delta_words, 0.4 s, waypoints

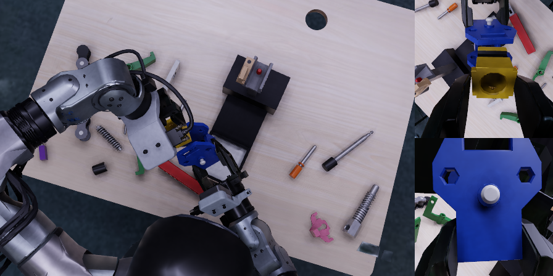R -4 896 131, -49 -8 87, 81 -40 42, 40. L -57 783 149, 38 91 -17, -87 29 -39, 35. Camera 1082, 0 99 17, 100 0 0

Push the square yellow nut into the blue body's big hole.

R up 8 tipaway 1 cw 1 tipleft 5 close 40 L right 1 up 6 away 4 tipaway 1 ccw 1 tipright 1 close 35
